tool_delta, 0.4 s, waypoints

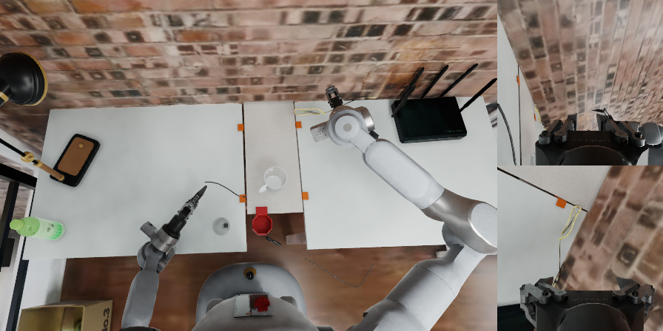R 289 890 500, 17 74 65, -44 -53 72, 101. L -153 1005 244, 61 -27 75, 2 -94 -35, 31. Camera 1148, 0 95 31, 100 0 0

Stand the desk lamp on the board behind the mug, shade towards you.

R367467514504486530499 L500500500500500500501
